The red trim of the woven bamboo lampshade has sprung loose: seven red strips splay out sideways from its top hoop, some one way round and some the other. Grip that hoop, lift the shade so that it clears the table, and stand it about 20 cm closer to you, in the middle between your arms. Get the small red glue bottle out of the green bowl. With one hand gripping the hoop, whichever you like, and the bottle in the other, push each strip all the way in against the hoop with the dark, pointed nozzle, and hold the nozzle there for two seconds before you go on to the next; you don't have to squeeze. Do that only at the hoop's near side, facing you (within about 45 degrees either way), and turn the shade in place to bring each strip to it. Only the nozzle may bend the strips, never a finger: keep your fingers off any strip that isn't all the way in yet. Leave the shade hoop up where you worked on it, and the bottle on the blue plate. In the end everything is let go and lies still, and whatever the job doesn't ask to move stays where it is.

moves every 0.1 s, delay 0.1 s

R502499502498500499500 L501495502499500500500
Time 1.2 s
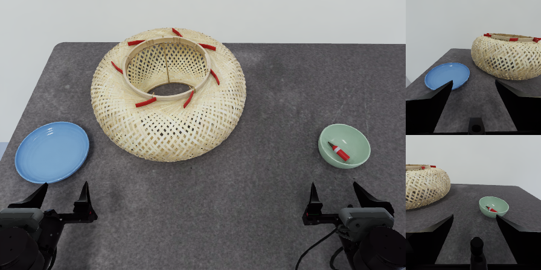C557 R575643315500521598600498501092 L427641315500523597600495501090

R503499504496499498500 L502490504498501501500
R507496510493498497485 L504477511498502501489
R509490514492496495485 L505469517497503502489
R506488512495496496491 L505473514498503502494
R505489512494495496487 L506476516497503502489
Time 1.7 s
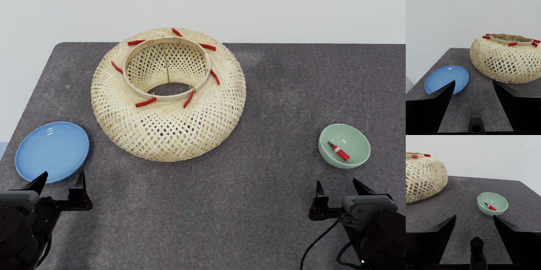C557 R578644319498534594600494504080 L428632320502528596600496499079

R508493514490496495487 L508477520495504502490
R510493515489495494492 L509473524495504503495
R506495509493497496500 L506483515497503502500
R505497509492496497488 L507488516496503502489
R507498511489496497488 L509487523494503502489
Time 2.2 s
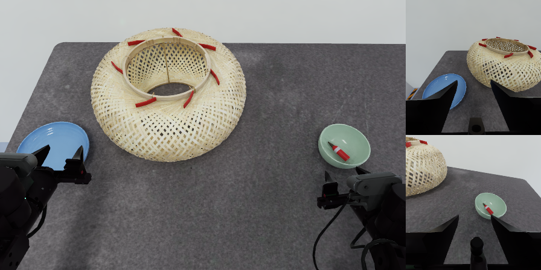C557 R582642323496548588599489511065 L431622329505536593600498495065

R509497514488495496493 L511481529494504503494
R505498509492496497500 L507488518497503502500
R505500508492496498489 L507493519496503502490
R507500510489495498489 L510492526494504502490
R509499513487495497493 L513488532494505503495
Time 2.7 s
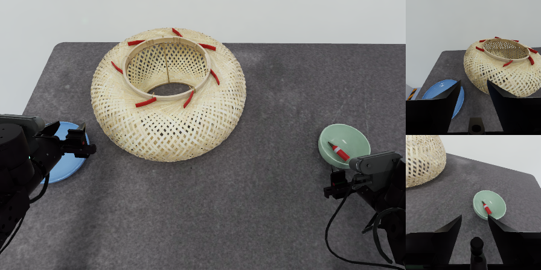C557 R585642328493561579597486519051 L434615341508544590600499491050

R506500508492496498500 L509494520496503502500
R506501507491496498488 L509498520496503502489
R507501510489495498488 L510498528494504502489
R509501513487495498493 L512496535494505502495
R506502507491497499500 L509499521495504502500
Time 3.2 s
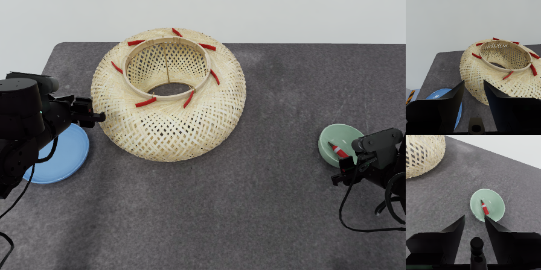C557 R588641332491574567595487528041 L438611355512550586599501486039

R507503506491496498489 L510502520495504502491
R509504509489495498489 L512502528494504502491
R511504512487494497493 L514503535494505502495
R507504507491496498500 L509504521495504502500
R507505506491496499500 L509505521495504502500
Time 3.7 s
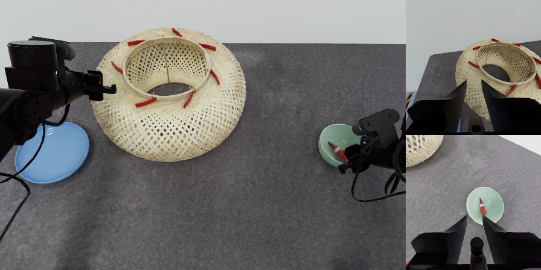C557 R591642336489583554592488537032 L442610368515557581598502481031

R508506509488495499500 L512505529494504502500
R510507512487494498500 L515509535493505502500
R506506506490496499500 L510510520495504502500
R506507506491495500500 L510510520495504502500
R507508508489494500500 L512509528494505502500
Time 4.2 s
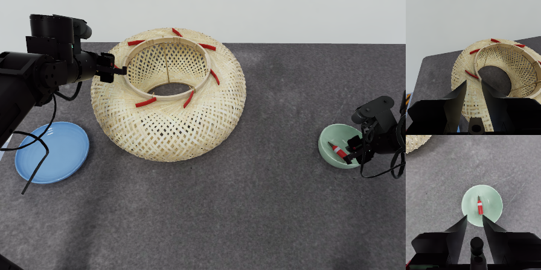C557 R595644340487591540589492545032 L446611381517562576597502477031

R509510510488493499500 L513512532493505502500
R506508505490495499500 L510514520494504501500
R505508504491496500500 L509512515495504501500
R504508504492496500500 L509510516496504501500
R504509504493496500500 L508512516496503501500
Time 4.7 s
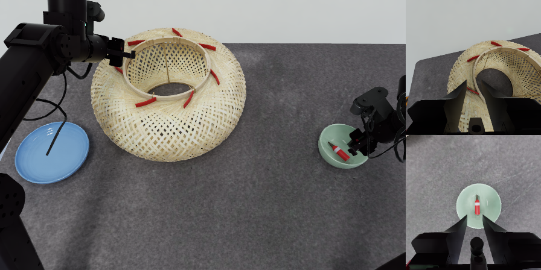C557 R598646344487595527585497553032 L450613393520567572596502472031

R503508503493497501500 L507513512496503501500
R502507503494497501500 L507511510496503501500
R501506502495498501500 L506509508497502501500
R501505501496499501500 L505510504497502501500
R501505501497499501500 L505510504497502501500
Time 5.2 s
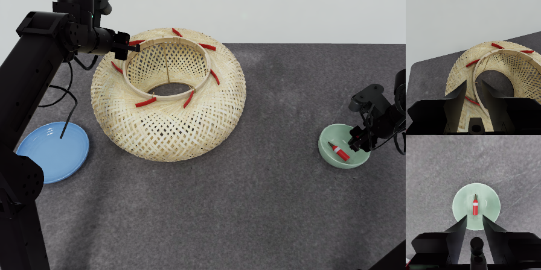C557 R599648345486597522583499556032 L451614397521569569595501470031

R501506502496498501500 L505509506498502501500
R502507502496498501500 L505511507497502501500
R502507502496498501500 L505511507497502501500
R501505500496499501500 L504510503497502501500
R500504500 L504509501
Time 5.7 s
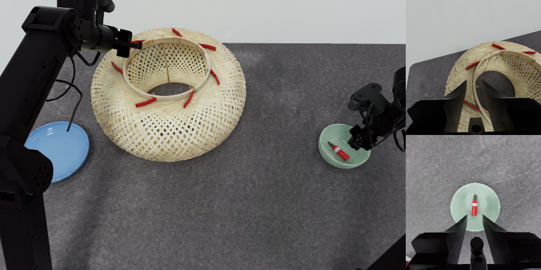C557 R600649346486597519581501558032 L452615400521570568595501469031

R500504500 L504508500
R500504500 L504508501
R500504500 L504509501
R499503499 L503508501
L502506500
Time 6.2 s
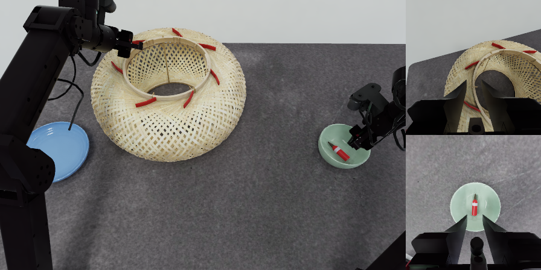C557 R600649346485598517581502558032 L453616400521571567595501468031

L501503500
hold
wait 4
L501503502
L502506504
L502510506
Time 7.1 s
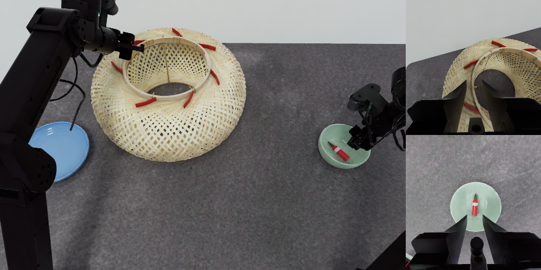C557 R600650346485598516581503558032 L453618401522572566595501468031

L501511506
L501509506
L501505505
L500505504
L500505503
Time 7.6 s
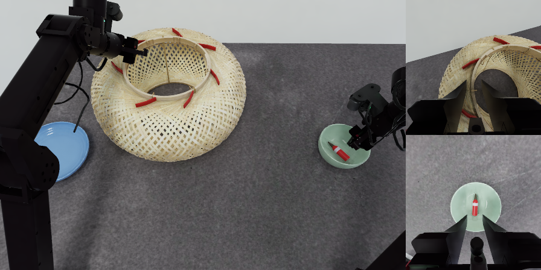C557 R600650346485598516581503558032 L454623402522572566595501467031

L500506502
L500504502
L500501502
L500498502
L500498501
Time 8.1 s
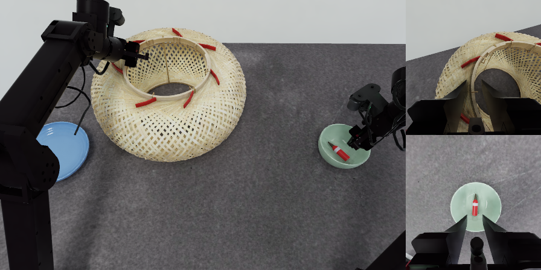C557 R600650346485598516581503558032 L454626403522572566595501467031

L500497500
L499497500501500500469
L499497500501500500469
L500498499500500499484
L500498499500500499491
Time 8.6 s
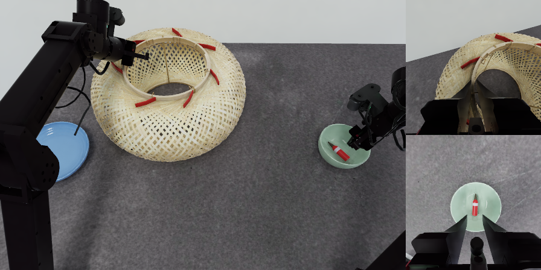C557 R600650346485598516581503558032 L454626403522572566594502467010

L500498499500500500491
L500499499500500500491
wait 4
L500497500
L500495500
L501489499
L502485499
L505481490502498499491
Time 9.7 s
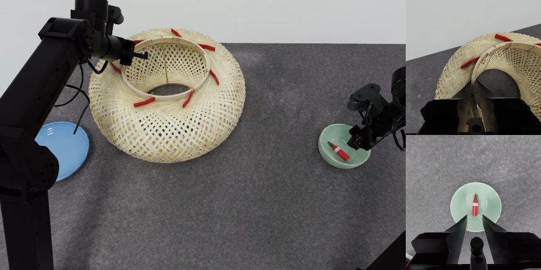C557 R600650346485598516581503558032 L454623402521573565595502467010

L508480480502497499491
L512478473503495498491
L513478471504494498491
L511483477504494498491
L510487477504494498491
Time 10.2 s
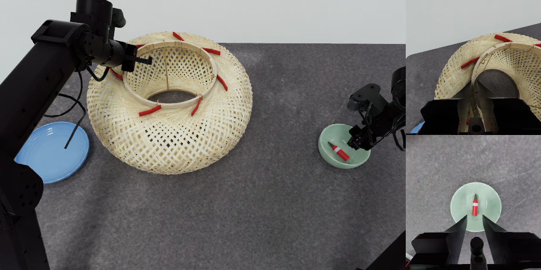C557 R600650346485598516581503558032 L458618387517574565596502473010

L510489474504492498491
L511489476504493498491
R500503501 L512489476505493498491
R500505501 L511490474505492498491
R500506501 L510491475504492498491
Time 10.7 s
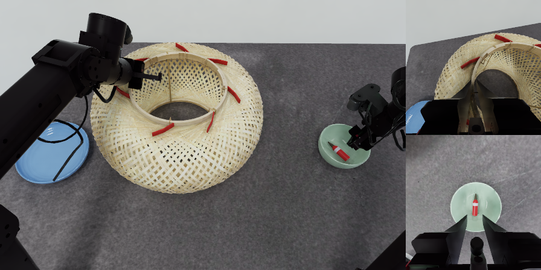C557 R600650346485598516581503558032 L463618372509574566598504482010

R500511501500502500500 L511490475504492497491
R500517502 L511491473504491497491
R500517502501502499500 L510491475504491498491
R500517503501502499500 L510492474504491498491
R501518504501503499500 L509493471504491498491
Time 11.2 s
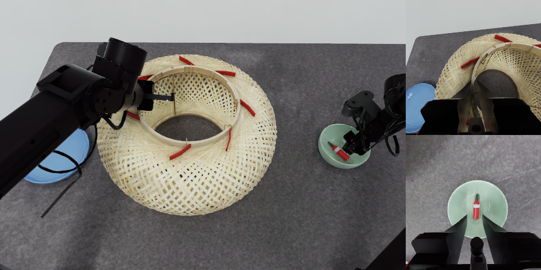C557 R599657346485598516582503557032 L469617357503574568600504491010

R501517504 L508493473504491498491
R501517503 L509493473503491498491
R501516503 L508493474504490498491
R501512502 L505494481503492498491
R501511503 L502499489504494498491
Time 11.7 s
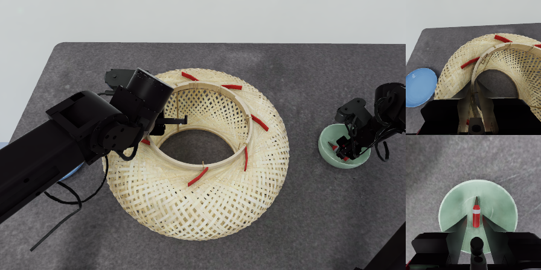C557 R598665347485597516583503556032 L474617342497574567600504500010

R501512503 L501504493504494498491
R501509501 L502500498504495498491
R501505501 L501500503505496497491
R502504501 L499502506505497498491
R502504500 L499503506505498498491
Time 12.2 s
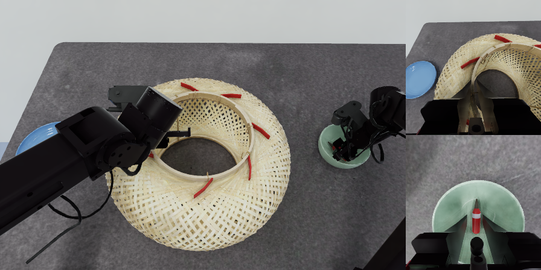C557 R598668348485597517583503556032 L474622338495574567600504503010

R502504500 L500500506505498498491
R502503500 L499500506504498498491
R502502499 L498501506504498499491
R502501499 L497503505503498499491
R502501499 L497502505503499500491
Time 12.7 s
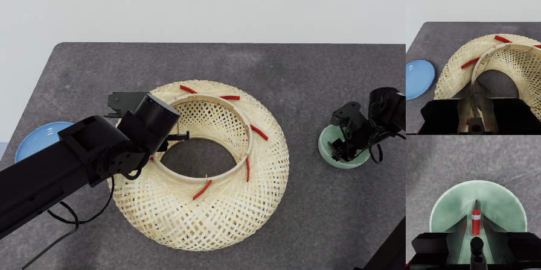C557 R598668348485597517583503556032 L473624339496572569600502504010

R502501499 L498502504
R502501499 L498501504
R502501499500501499468 L498500504
R501501499499501499468 L499500504
R501500500500501500482 L499500504
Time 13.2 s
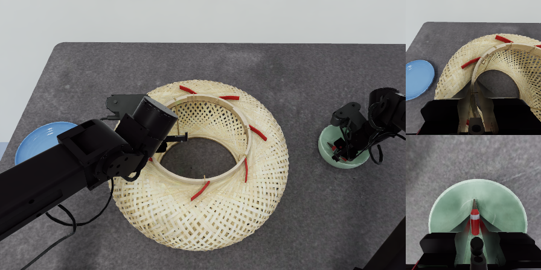C557 R598669348486598517584502555017 L473625339496572569600502504010

R500500500500500500484 L499499504
R500500500500500500484 L499499504
R500500500500500500484 L499499503
L499499503
L499499502
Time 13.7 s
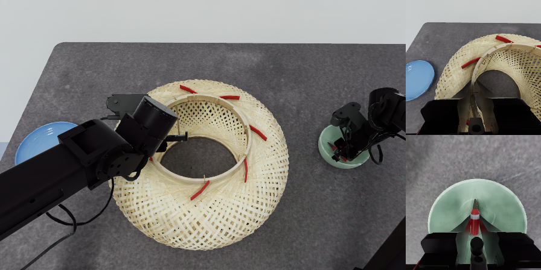C557 R598669348486598517584502555017 L473625339496572570600502504010

L499499501
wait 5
R500496499
R501492499
R502480497
R503468496
R499457492502502502490
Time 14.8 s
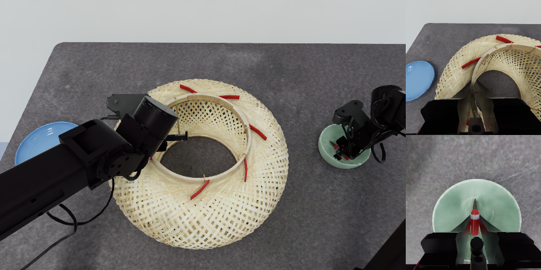C557 R599663348487598517584502554017 L473625340495571570600502505010

R494453489503504504490
R483452484504506506490
R474452480505507508490
R464458474505508510490
R459464470504509512490
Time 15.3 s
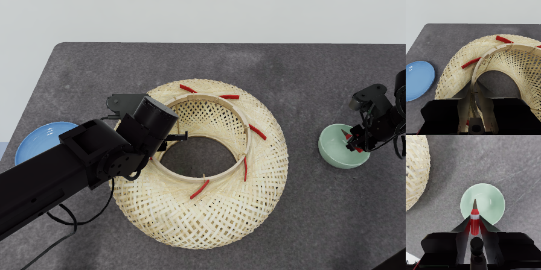C557 R592641340483595526589504546017 L472625340495571570600502505010

R462473473502507511490
R466479477502506510490
R469483479502506509490
R478488486501504507490
R478489486500503507490
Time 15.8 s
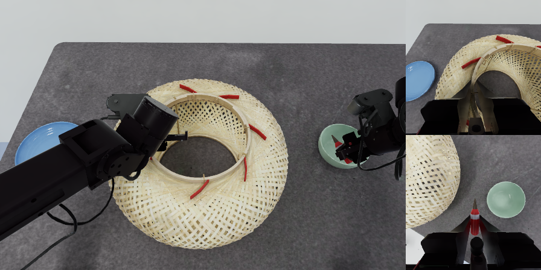C557 R577630328473591530591514538017 L472625340495571570600502505010

R473488482500503509490
R468485478501504510490
R477489486501503508490
R478491486499503508490
R473490483498503509490
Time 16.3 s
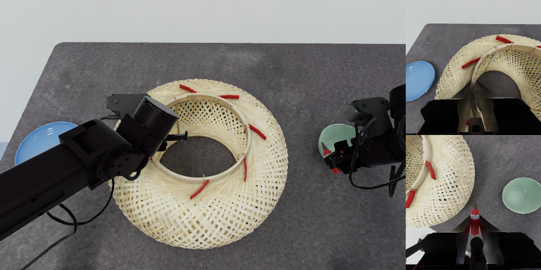C557 R567627320465589530591525533017 L472625340495571570600502505010

R467487478498503511490
R477490485498502508490
R477492485497503508490
R472491482496503508490
R467489478495503510490
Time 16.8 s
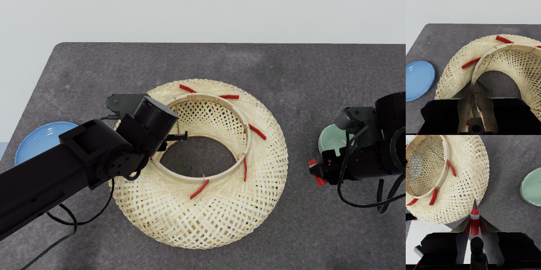C557 R555622311456585528589537528017 L472625340495571570600502505010

R478492485497502508490
R477493485496502507490
R472493482494502508490
R467491479493503509490
R478493486495503507490
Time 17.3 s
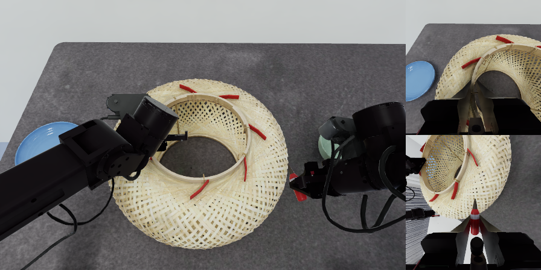C557 R542620302447583520585549521017 L472625340495571570600502505010

R477494488495503506490
R471494485494502506490
R467493482493502506490
R478494489496503505490
R478496491496504504490
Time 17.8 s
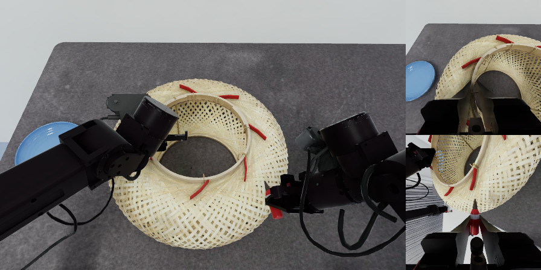C557 R530618295442580512581557513017 L472625340495571570600502505010

R471496488494503503490
R466496485493503504490
R477496492496504503490
R476496495496504503490
R471499494495504502490
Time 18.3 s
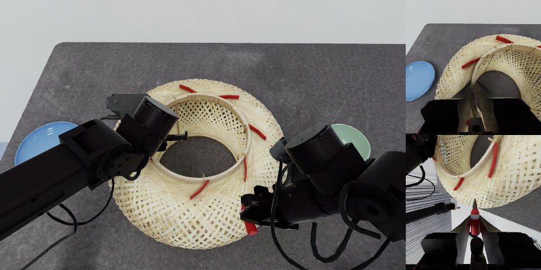C557 R518618288440580504580560503017 L472625340495571570600502505010

R468499494494504502490
R475497497497504502490
R480497500498503502490
R482498502499502502490
R484499502499502502490
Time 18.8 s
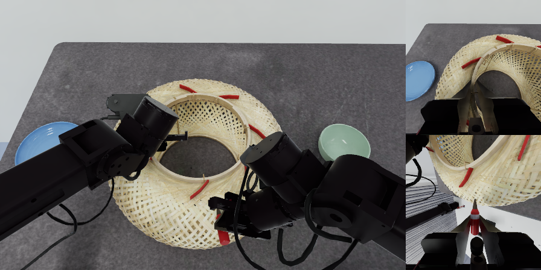C557 R507620285440580498580560495017 L472625340495571570600502505010

R486498502
R488496502500502502490
R490496503
R492496503
R492497503501501502490
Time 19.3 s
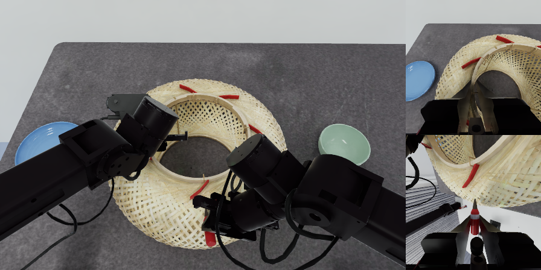C557 R502621285440580496580559491017 L472625340495571570600502505010

R491497503
R492497503
R495496503
R497495503
R498495503
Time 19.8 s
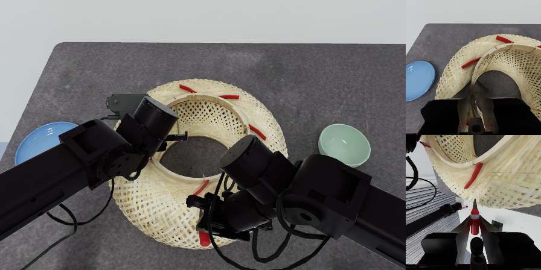C557 R500622285440580496580560490017 L472625340495571570600502505010

R498495503
R498495503
R498497502
R499498501
hold
hold
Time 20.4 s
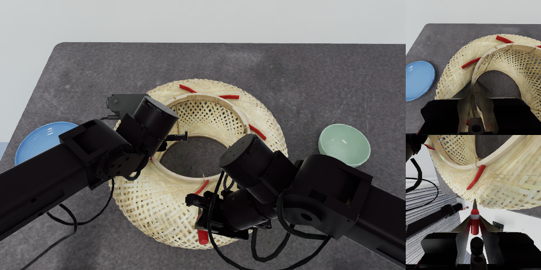C557 R500621286439579498579561491017 L472625340495571570600502505010

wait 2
R500500501
R500501501
R500502503499500500490
R500503504
R498503508
R496502511
R493501516
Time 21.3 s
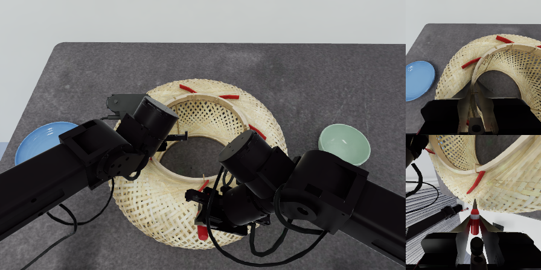C557 R499622289439579498579560490017 L472625340495571570600502505010

R491500517
R494500511
R496499510
R496499512
R495499514
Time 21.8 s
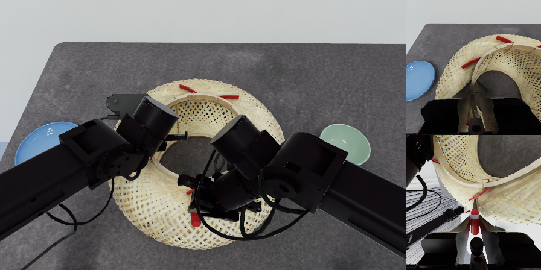C557 R496622294439579496579560490017 L472625340495571570600502505010

R497499511
R499499509
R499499510
R499499511
R499499510
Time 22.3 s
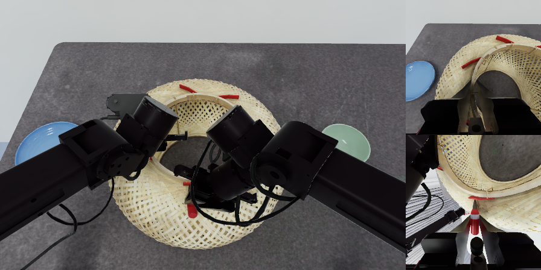C557 R495621298439579496579560490017 L472625340495571570600502505010

R500500507
R500501506
R500501505
R500502505
R501502505
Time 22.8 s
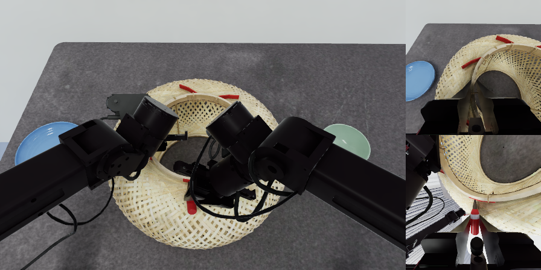C557 R494621299439579495579561490017 L472625340495571570600502505010

R500502505
R500502505
R500502505
R501502505
R501501505
R501501504
R501501504
R501501503
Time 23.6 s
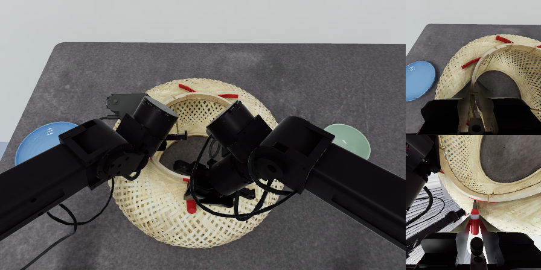C557 R494622299438579495579561490017 L472625340494571571600502506010

R501501503
R501501503
R501501503
R501500502
R501500502
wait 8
R500500499
R499500498
R499497489500500499490 L500500500
R498495480500499498490 L500500501499502500491
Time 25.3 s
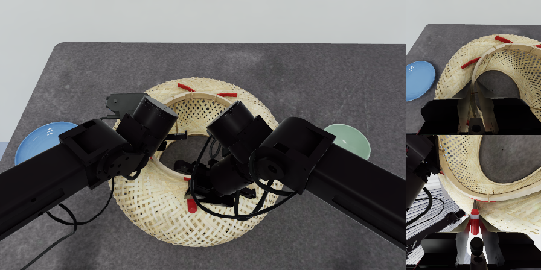C557 R495622299440580498580560491017 L472625340495571570600502506010

R501490468499495494490 L500499506500506500491
R504487457496491492490 L500498512501510500491
R519490457494488491490 L502497518501515500491
R532494463494486491490 L504496521502519500491
R538497474494486494490 L505496521502518500491
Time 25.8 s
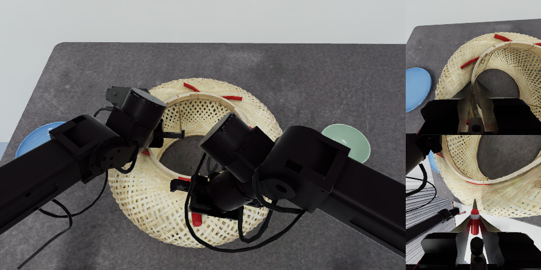C557 R501618291450587500587550501017 L473625344508573568599502486010

R537498481493487498490 L506496519503515500491
R531500484492488500490 L505497516503512499491
R523501483491489501490 L503497513502509499491
R517502484491491502490 L501497511502506500491
R512501485492493503490 L501497510503503500491
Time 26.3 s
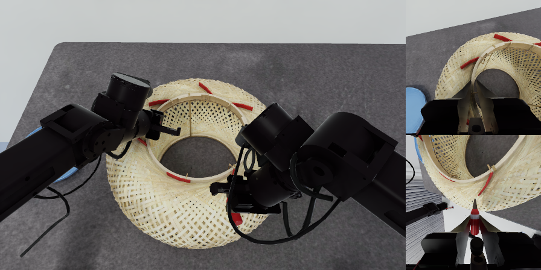C557 R516619293455589497589545509017 L475625349522573565594502467010

R507499484492494504490 L500497509503502499491
R502500484492494504490 L499497507
R500502484491495504490 L498498506
R498503484491496504490 L498497507502498500491
R497502484492496504490 L498497507502498500491
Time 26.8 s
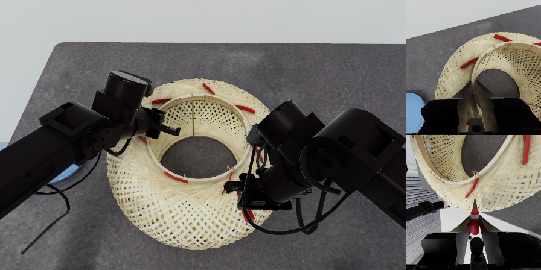C557 R520621294456590495589544511017 L476626350524572565593501463010

R494502485492496504490 L497497506502497500491
R493502486492496505490 L497497505502497499491
R493500485493496505490 L497498505502498500491
R493497483493496505490 L498497505
R493495482492497505490 L498497504
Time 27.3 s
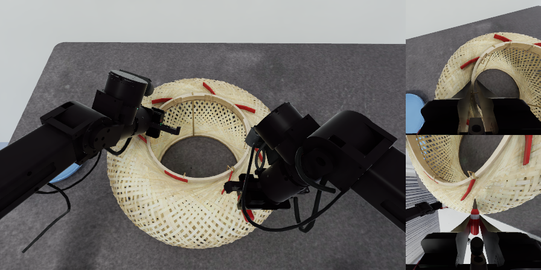C557 R520623295456590495589545512017 L476626350525572565593501463010

R494496482492497504490 L498498503
R494496482492497504490 L498498502
R494496482492497504490 L499499501
R495496485493497504490
R497497490495498503490
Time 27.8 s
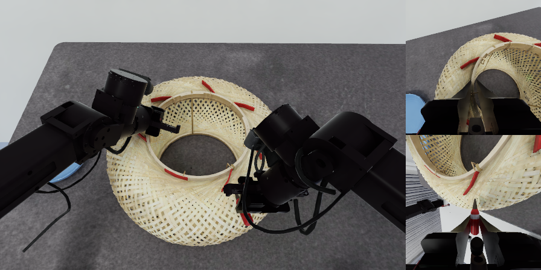C557 R519623292454588490587547511017 L475625351524571566593502464010

R498499494497499501490
R499499497
hold
hold
hold
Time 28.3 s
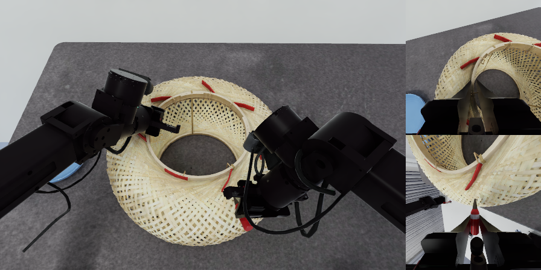C557 R518622291453587488587548511017 L475625351524571566593502464010

hold
R500500501
R500501502
R498501506
R497502509
R493502513
R489501515500498501490
R487499516
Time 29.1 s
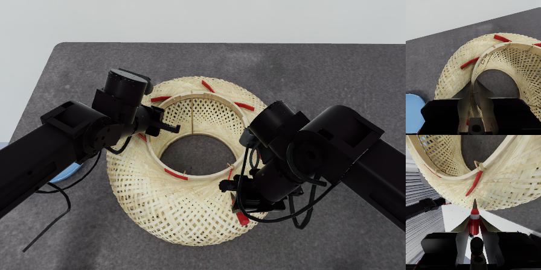C557 R516623295453587486587548510017 L475625351524571566593502464010

R487498513
R489498511
R490498510
R492498510 L502500498
R493499510 L502500498
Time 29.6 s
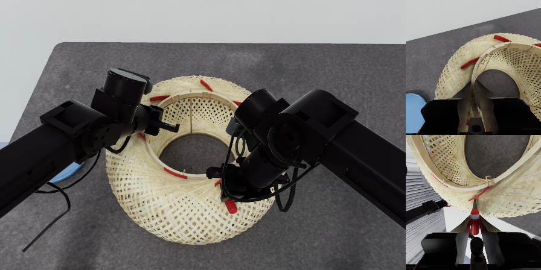C557 R512623299454587485587548511017 L475625352523571567594502466010

R494499509 L502500498
R494499509 L502501498
R495499509 L501501499
R497500507
R498501505 L501500499
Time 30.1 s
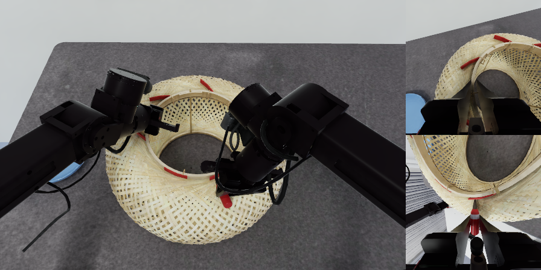C557 R510623301454587485587548510017 L474625352523571567594502466010

R498502505 L501501499
R498502505 L501501499
R498502505
R499501504
R499501504
R499501503
